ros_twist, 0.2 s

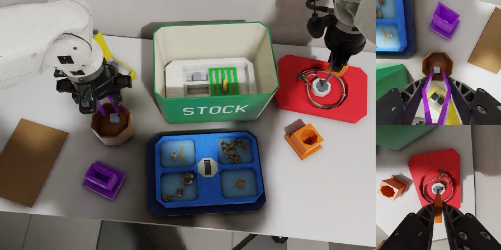R 555 -296 117, -5 -15 -99, 96 -30 0, 13. L 416 230 109, -1 1 -100, -17 99 1, 42. Camera 88 12 787, 39 4 -92, 9 -100 0

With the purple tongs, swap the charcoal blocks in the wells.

right_twist: {linear: {x: 0.000, y: 0.000, z: 0.000}, angular: {x: 0.00, y: 0.00, z: 0.00}}
right_gripper: {position: 0.000}
left_twist: {linear: {x: 0.043, y: 0.001, z: 0.093}, angular: {x: -0.03, y: 0.00, z: 0.30}}
left_gripper: {position: 0.040}
